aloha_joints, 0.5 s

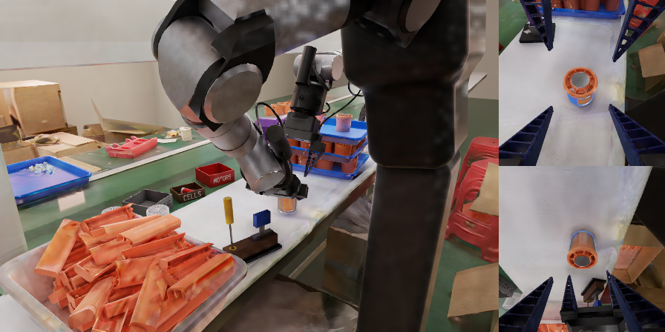R joints -59 -50 70 -124 -60 63 83, 242 -4 113, 2 33 -94, -100 -6 -4, 82. L joints -35 70 -83 -118 -12 3 39, 228 63 67, 22 -78 -59, -96 -28 1, 81. Camera -192 761 439, 57 -75 -34, -80 -60 -1
[-0.614, 1.221, -1.457, -2.057, -0.211, 0.056, 0.682, 0.79, -1.024, -0.868, 1.230, -2.172, -1.039, 1.107, 1.455, 0.79]

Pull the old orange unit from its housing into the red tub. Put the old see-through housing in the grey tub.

[-0.616, 1.219, -1.459, -2.055, -0.212, 0.059, 0.683, 0.79, -0.996, -0.848, 1.202, -2.147, -1.057, 1.119, 1.470, 0.78]
